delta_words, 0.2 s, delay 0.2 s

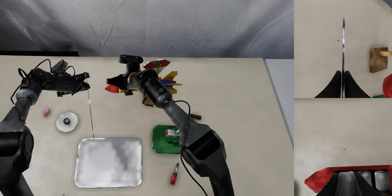R -59 745 479, -37 80 47, 93 31 21, 18. L -212 787 481, 53 76 38, 76 -62 17, 2. Camera 926, 4 88 48, 100 -4 0

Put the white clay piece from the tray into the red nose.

R left 3 down 16 near 1 tipaway 0 close 3 L right 0 close 2
